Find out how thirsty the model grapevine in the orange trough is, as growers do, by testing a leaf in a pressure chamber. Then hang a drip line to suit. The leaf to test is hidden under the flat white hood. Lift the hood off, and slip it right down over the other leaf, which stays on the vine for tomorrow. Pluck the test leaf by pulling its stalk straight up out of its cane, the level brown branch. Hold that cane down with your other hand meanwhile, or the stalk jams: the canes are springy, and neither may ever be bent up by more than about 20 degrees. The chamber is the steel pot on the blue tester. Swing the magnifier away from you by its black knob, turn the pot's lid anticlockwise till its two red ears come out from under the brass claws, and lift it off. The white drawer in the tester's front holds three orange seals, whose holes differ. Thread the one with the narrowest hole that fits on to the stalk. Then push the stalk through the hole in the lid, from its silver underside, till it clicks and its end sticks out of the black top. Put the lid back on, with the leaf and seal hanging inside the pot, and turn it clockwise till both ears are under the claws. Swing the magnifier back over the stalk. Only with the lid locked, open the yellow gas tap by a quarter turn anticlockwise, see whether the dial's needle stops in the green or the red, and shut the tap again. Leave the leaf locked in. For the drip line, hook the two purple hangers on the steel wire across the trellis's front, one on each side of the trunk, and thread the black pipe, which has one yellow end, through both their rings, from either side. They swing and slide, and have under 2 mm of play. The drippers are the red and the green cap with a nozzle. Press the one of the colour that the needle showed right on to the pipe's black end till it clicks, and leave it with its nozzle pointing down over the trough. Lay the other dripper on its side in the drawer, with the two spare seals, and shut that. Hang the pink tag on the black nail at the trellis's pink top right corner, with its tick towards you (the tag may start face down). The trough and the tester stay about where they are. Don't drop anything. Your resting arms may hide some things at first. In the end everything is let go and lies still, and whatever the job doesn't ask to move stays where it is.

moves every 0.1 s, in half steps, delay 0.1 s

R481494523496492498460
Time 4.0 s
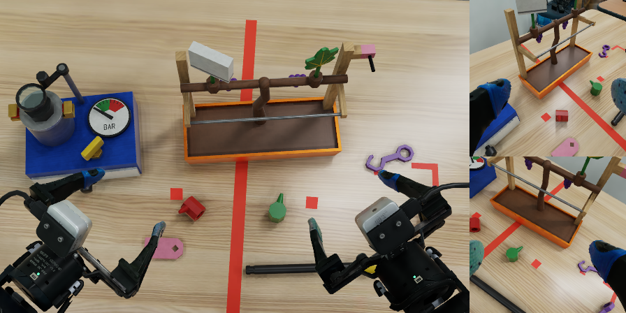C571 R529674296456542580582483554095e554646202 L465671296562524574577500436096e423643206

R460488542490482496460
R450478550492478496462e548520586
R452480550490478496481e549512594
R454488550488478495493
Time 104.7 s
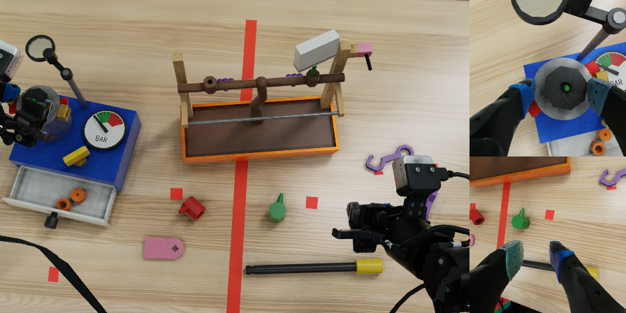C571 R536691297466577554593535509023e560649214 L422694338526576560592499461050e407632258

L506500500500468500500
L506500500500468500500
L504500500500466498500
L504500498500466498500
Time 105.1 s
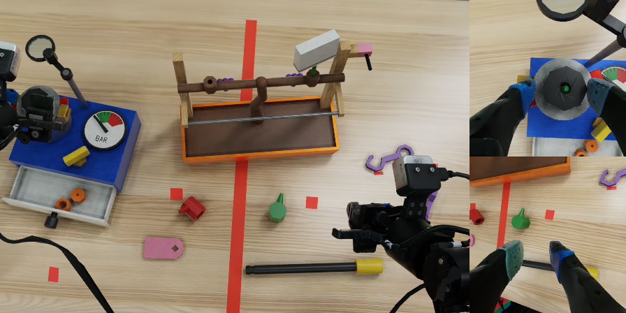C571 R536691297466577554593535509023e560649214 L421694338509576564599499486050e406633256

L504500500500466500500
L504502500500466500495
L504504500500466498495
L506504500500482498500e514524499
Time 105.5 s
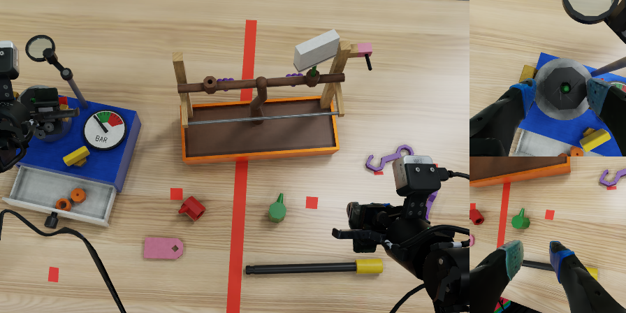C571 R536691297466577554593535509023e560649214 L421694337492576565599500513047e408635256

L504502500e508516496
hold
hold
hold
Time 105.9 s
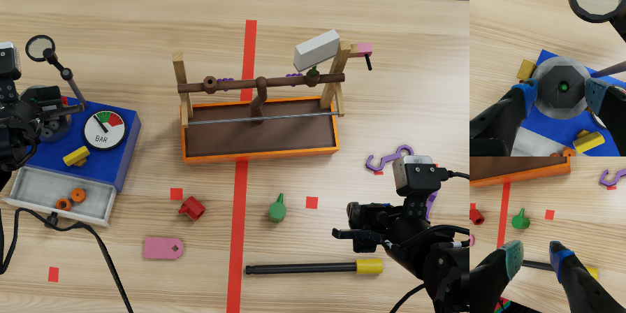C571 R536691297466577554593535509023e560649214 L421694337489576564598499518046e409638256

hold
L500498502500508502500
L498496504500514502500
L494496504502508502494
L494498502502502502494
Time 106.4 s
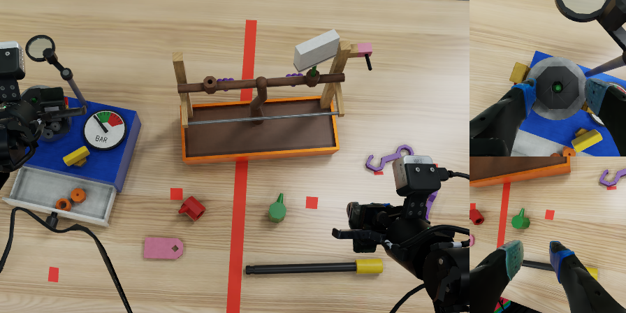C571 R536691297466577554593535509023e560649214 L423694337494576565599498512044e409638256

L496498502
L498496504
L498496504
L498496504
L500498502500510500500
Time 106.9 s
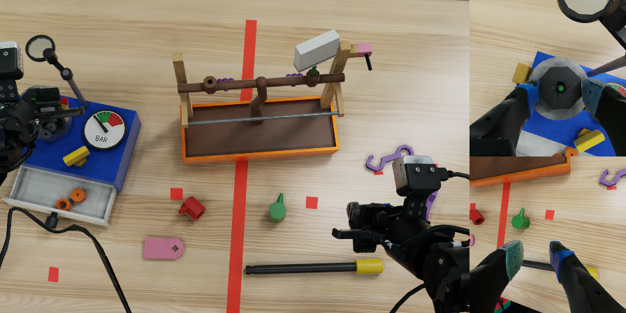C571 R536691297466577554593535509023e560649214 L422694338493576565599499512040e409637256

L500500502500518500500
L500502500500520500500
L498500500500518500500
L498500500498520500500
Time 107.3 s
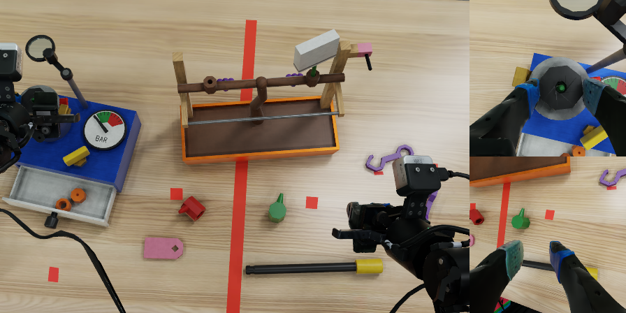C571 R536691297466577554593535509023e560649214 L422694337501576565600499499040e408636255

L498498502500520500500
L498498502500510502500
L496498502
hold
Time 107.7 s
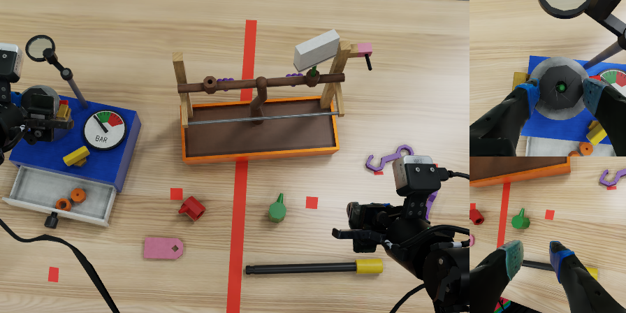C571 R536691297466577554593535509023e560649214 L422694337508576565599499489040e407635255

hold
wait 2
L498498500500512500500
L498500500500522500500
L500500500500524498500
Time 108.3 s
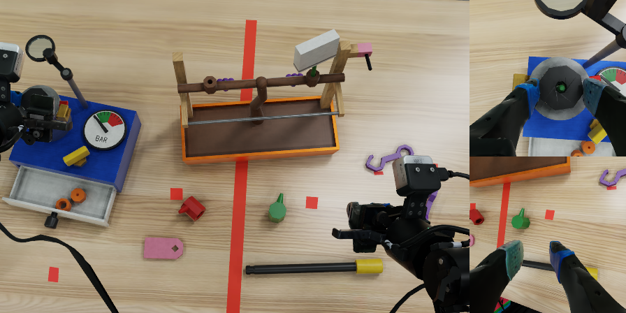C571 R536691297466577554593535509023e560649214 L423694337512576564599499483040e407635255

L498500500500524500500
L500502500500522500500
L504502500500520498500
L500502500500510500512
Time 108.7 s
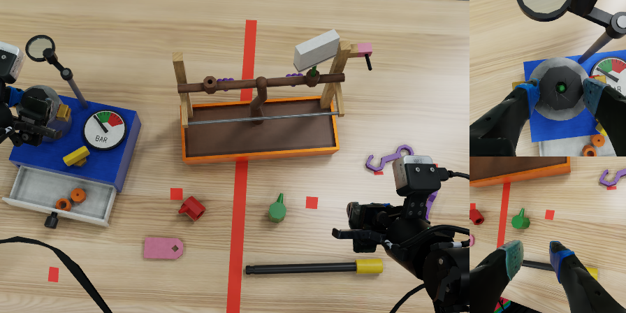C571 R536691297466577554593535509023e560649214 L423694337523576561594499466041e407634256

L498500500500502500512
L500500500500500500507
hold
hold
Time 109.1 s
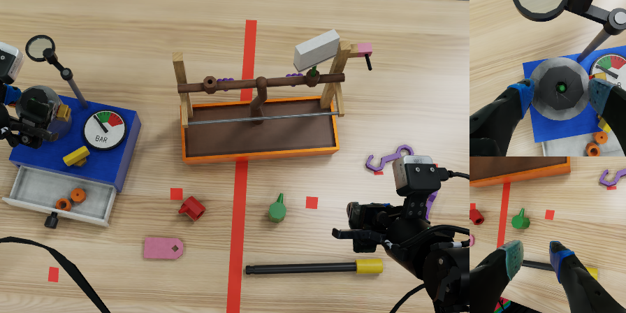C571 R536691297466577554593535509023e560649214 L423694337525576560593499463052e407633256

hold
L491484484500498500500
L484468469502496498500
L486486455514488495528
L494514452524482493528
L505538448518486491515
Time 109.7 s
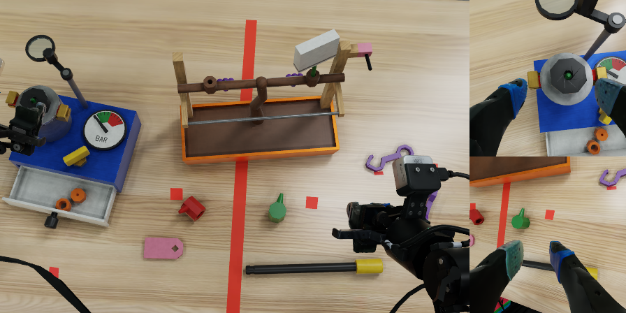C571 R536691297466577554593535509023e560649214 L419689333521569570596501470071e403629250

L510536457514490491500
L507528472512492493500
L507526486504496496500
L506524498
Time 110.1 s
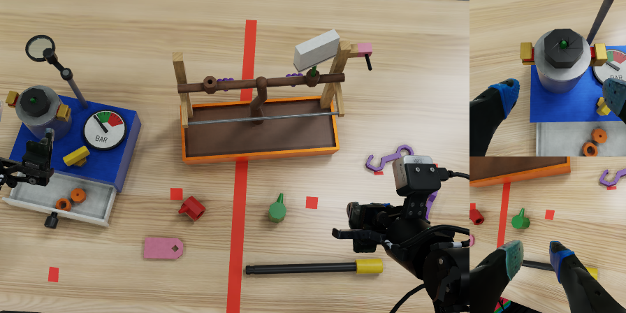C571 R536691297466577554593535509023e560649214 L419695328518560578597500477080e402630245

L502520504
L500518506e510522500
L502512508502500500500e510522500
L502512508
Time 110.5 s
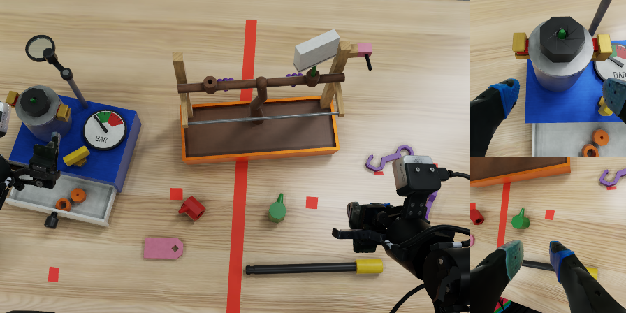C571 R536691297466577554593535509023e560649214 L420698328518560578597500478080e404633245

L500520502
L502512502
hold
hold
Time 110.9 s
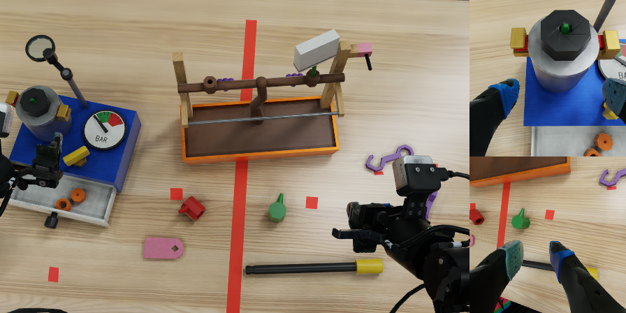C571 R536691297466577554593535509023e560649214 L420701329518560578598499478080e405636246

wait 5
L505512514
L507524528
L505518520
L501516516
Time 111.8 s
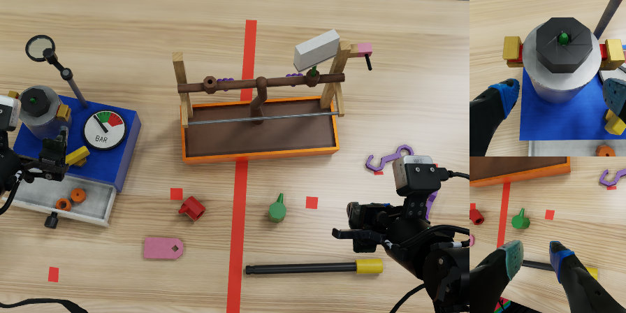C571 R536691297466577554593535509023e560649214 L422703332519559579598499478080e408639249

L503518518500500500500
L501512516
L505512512500500498491
L501512512500498500491
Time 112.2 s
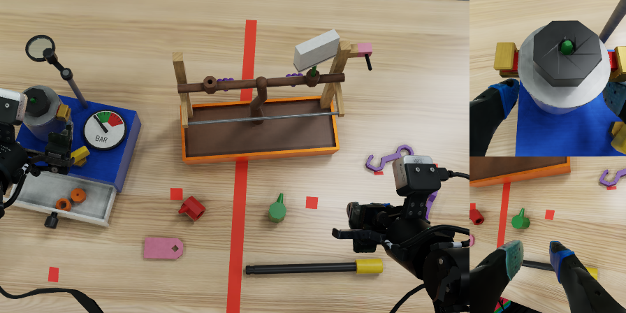C571 R536691297466577554593535509023e560649214 L422706336519559579598498478078e411642251

L501512512498498500494
L500506506498500500492
L498502500500500502492
hold
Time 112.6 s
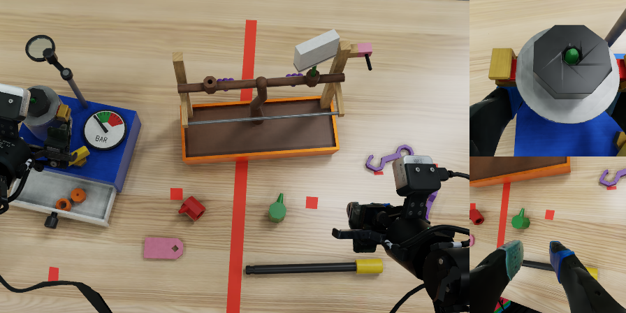C571 R536691297466577554593535509023e560649214 L423707337519559579598498478066e412643253

hold
hold
hold
L498502498500500500460
L498500500500500500460
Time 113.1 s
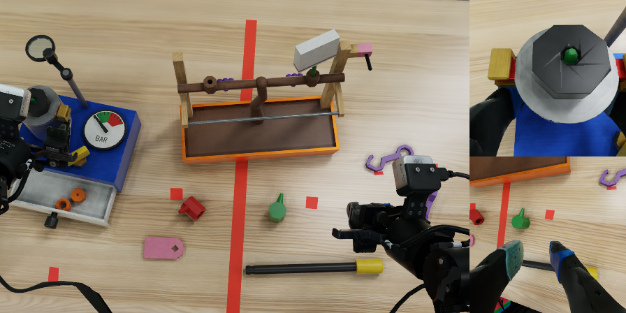C571 R536691297466577554593535509023e560649214 L423707337519559579598498478064e412643253

L500500500500500500460
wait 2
L500500498498490500490
L500502494498480500490
L500502494500474500490
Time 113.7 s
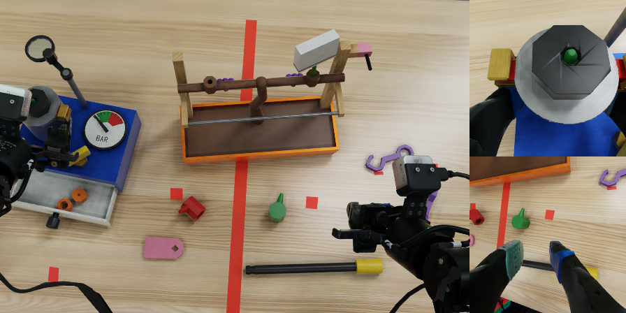C571 R536691297466577554593535509023e560649214 L423707337516559579598499481064e412643253

L500502496500472500490
L502502498498474498490
L502500498498474498490
L500504496498474498490
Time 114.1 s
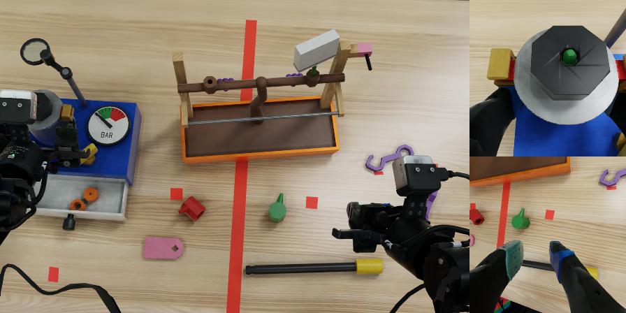C571 R536691297466577554593535509023e560649214 L424707336503559581600499497064e413645251

L500504496498476498490
L498504496498474498490
L496504494498474498490
L494504496498482498490
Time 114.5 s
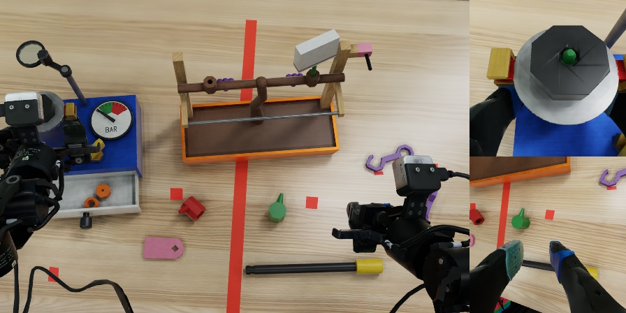C571 R536691297466577554593535509023e560649214 L425707335492559580599499511064e415647250

L492504498498492498490
L492504498498494498490
L492504498496494498490
L492504498498494498490
L492504498498494498490
L492504498496494498490
L492504498498494498490
L492504498498494498490
L492504498498494498490
L492504498498494498490
L492504498496494498490
L492504498496494498490
R500500500510498494500 L494500502500498500490
R498500500517494485500 L498494504502502502490
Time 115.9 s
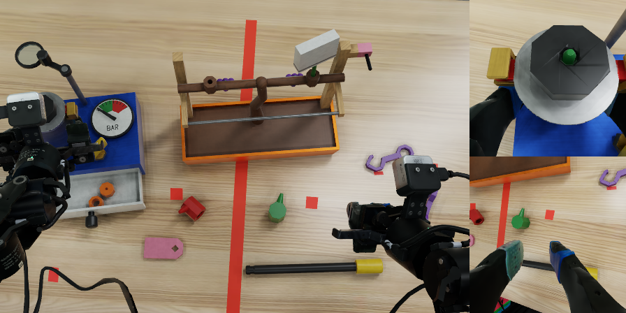C571 R537691297467576556594533509023e560649214 L425707335489559580599499514064e415648250

R494502496519492481500 L498494504502502502517
R492500496521492481500 L500496504500500500517
R492502494519492483500 L501492488498500498513
R492502494519492483500 L501486472496502496500
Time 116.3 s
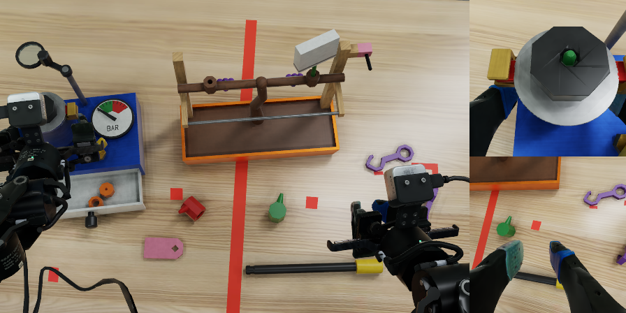C571 R538691298477572566597516517023e559648210 L425707335489558581599500514079e415647249

R496504494519492481500 L504480458
R496506494519494481500 L504474454
R496506494510496492500 L514458457498502498500
R494506494 L524448459496504498500
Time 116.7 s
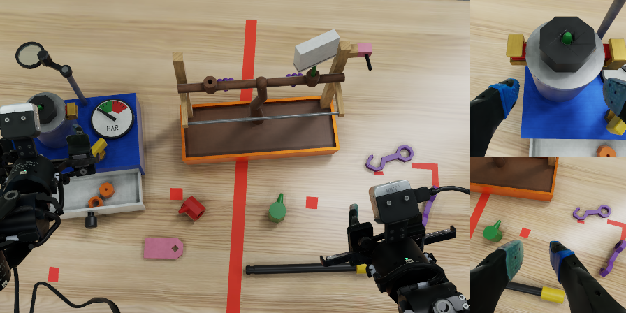C571 R538691298483564574597500523023e558646207 L425702328490559580599499513080e410643245

L519464475
L521460489494504496460e489488489
L524446491490502496460e490484494
L524440499496504496460
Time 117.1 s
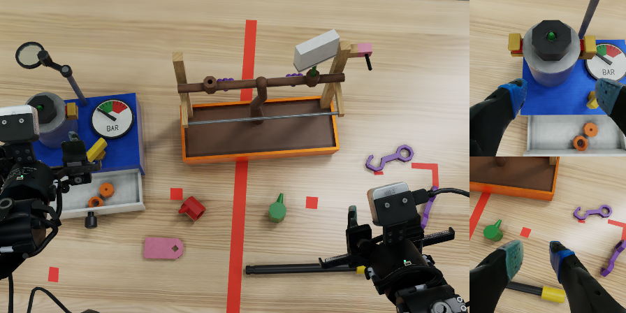C571 R538691297483564575597499523023e558646206 L429693323491563577599499512056e406638242

L513450521492506498462
L506450542486506499475
L502452542494504500492
L496462546494504500500
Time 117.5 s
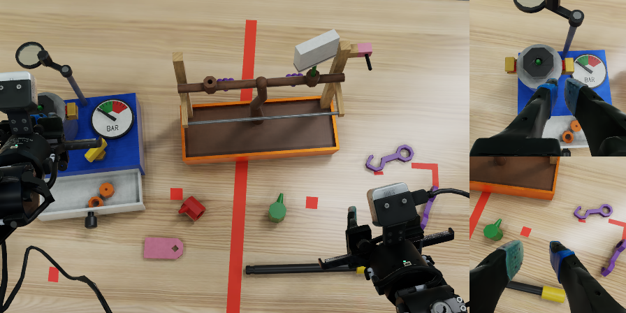C571 R538691297482564574597500523023e558646206 L431682328494568573600499509007e405635246

L499470552486506497500e518512543
L495460564490504498500e523512551
L495464566492502496500
L493470564490502498500
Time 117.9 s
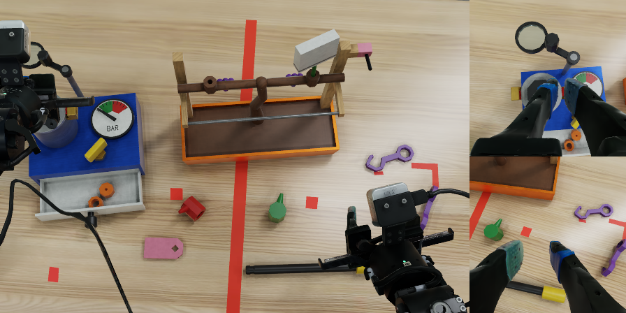C571 R538691297482564574597500523023e558646206 L430676338497574568600500505007e408636254

L493476558490502498500
L498484534
L495498528
L499510528
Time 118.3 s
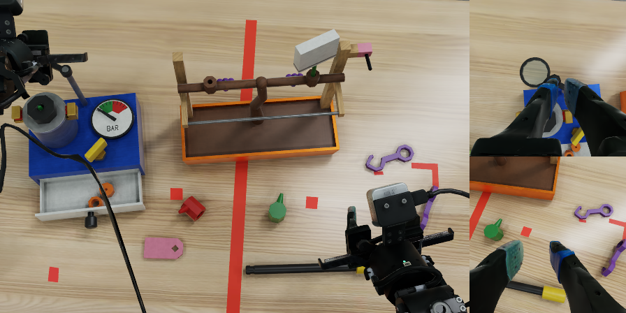C571 R538691297482564574597500523023e558646206 L429672347498576564600499504007e412635264

L499508530496502498500
L497506524
L497504520
L501504516
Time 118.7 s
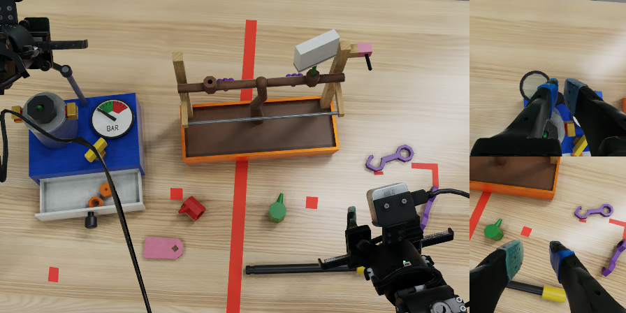C571 R538692297482564574597500523023e558646206 L428674352499578563600499504007e415635268

L503502516
L501502516
L501502514
L501502512
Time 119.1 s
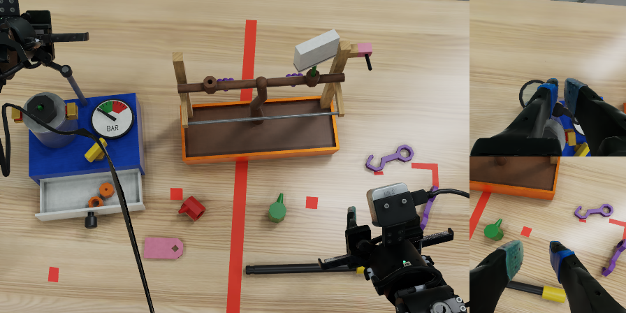C571 R538692297482564574597500523023e558646206 L428675355499578563600499504007e417635270

L500500506
hold
hold
hold
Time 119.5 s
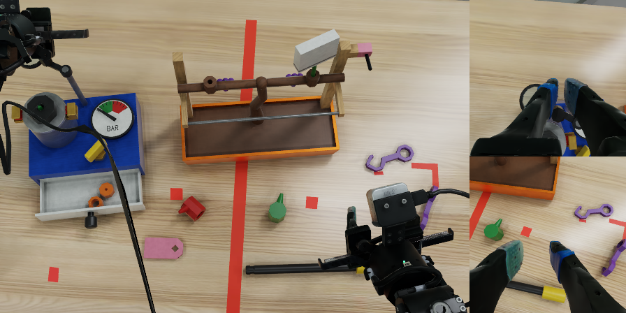C571 R538692297482564574597500523023e558646206 L428675356499578563600499504007e418635271

hold
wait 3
L502524498
L504548498498500500500
L504542494
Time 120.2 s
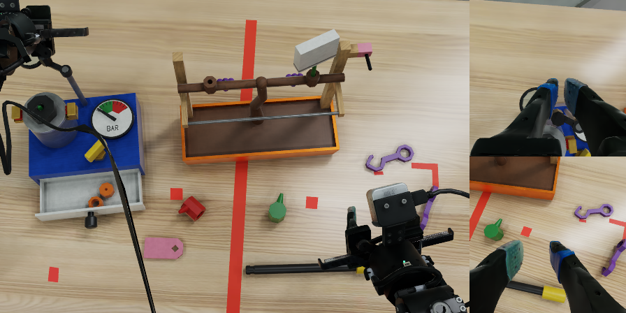C571 R538692297482564574597500523023e558646206 L428676357499577564600498503007e418635271

L493528482496496500500
L485514479500490500500
L484512469498480500500
L484506469498472500500
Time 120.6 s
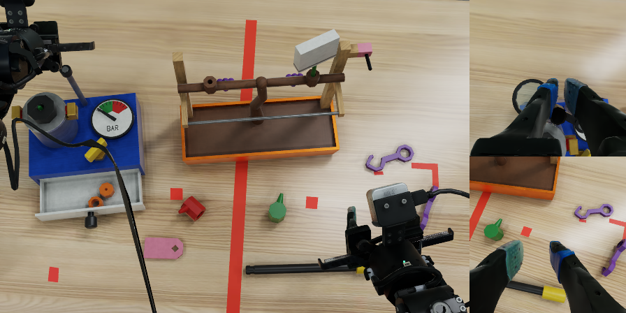C571 R538692297482564574597500523023e558646206 L428681354496578563600499508007e419638270

L495504478498482500500
L503506480498484500500
L507506478498482498500
L509506478498484498500
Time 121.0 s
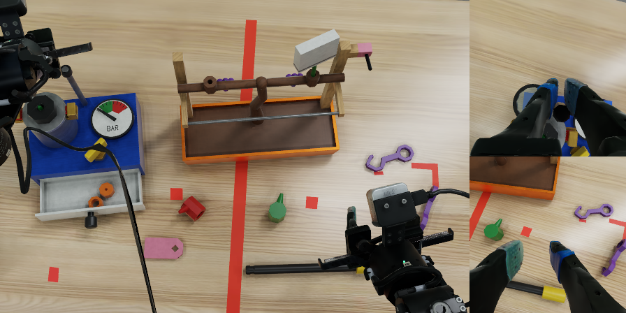C571 R538692297482564574597500523023e558646206 L426681350485578561597499525007e418639268

L507504484500488498500
L507504486500488498500e514522491
L507504484498486500500e518524493
L509506486498490498500
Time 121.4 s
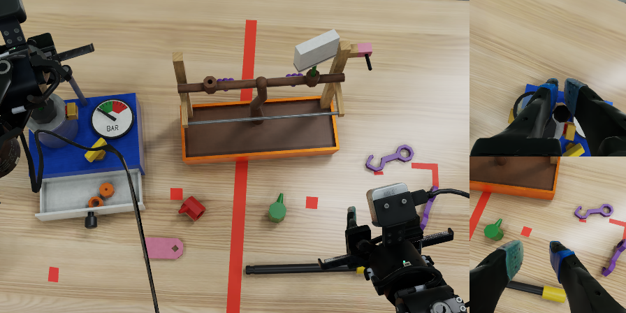C571 R538692297482564574597500523023e558646206 L425681348478578559594500535007e419641267

L509506488498492498500
L507506488498490498500
L508506492
L508506494
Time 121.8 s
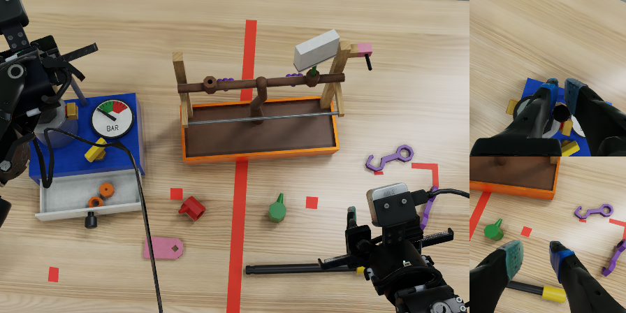C571 R538692297482564574597500523023e558646206 L426681346474578557591500541007e421643266

L506506496
L506506496
L506506496
L506506496
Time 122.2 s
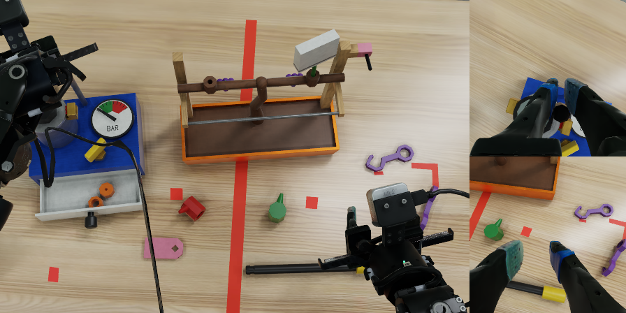C571 R538692297482564574597500523023e558646206 L426681346474578557591500542007e421643266

L504504496
L504504496
L502502498
hold
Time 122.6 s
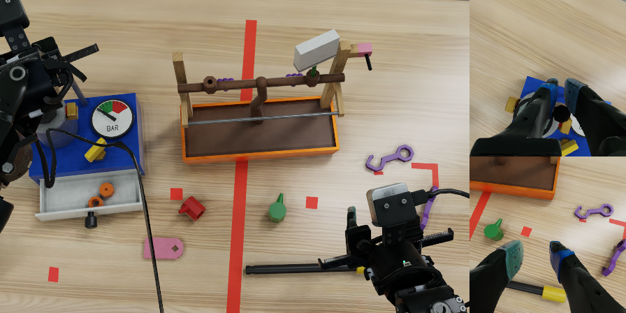C571 R538692297482564574597500523023e558646206 L426681346474578557591499542007e421644266

hold
hold
L502500498
hold
L500482504
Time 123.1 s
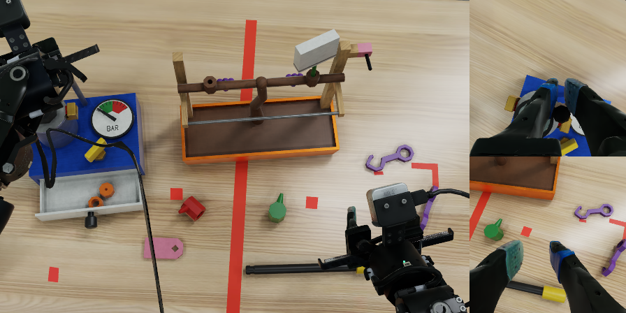C571 R538692297482564574597500523023e558646206 L426682345474578557591499542007e421644266

L499464512502502500500
L493454514e510500510
L491446520e515502513
L506450498504514498523
